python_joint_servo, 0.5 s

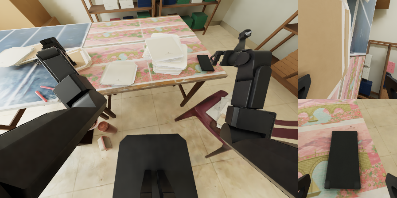R joints -21 23 -12 -99 -23 5 68, 635 -385 99, 82 -5 -56, -6 -100 0, 99. L joints 46 -11 35 71 67 48 -9, 718 544 101, 76 51 -40, 32 23 92, 99. Torso joints 160. Base. Camera 218 24 405, 48 0 -88, -2 -100 -1
right.servo_j([-0.372, 0.398, -0.208, -1.725, -0.395, 0.081, 1.193])
right.gripper.move(0.099)
left.servo_j([0.810, -0.187, 0.613, 1.241, 1.167, 0.831, -0.151])
left.gripper.move(0.099)
torso.move(0.160)
base.move(0.000, 0.000, 0.000)

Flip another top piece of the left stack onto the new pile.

right.gripper.move(0.100)
left.servo_j([0.773, -0.166, 0.602, 1.359, 1.145, 0.926, -0.180])
left.gripper.move(0.100)
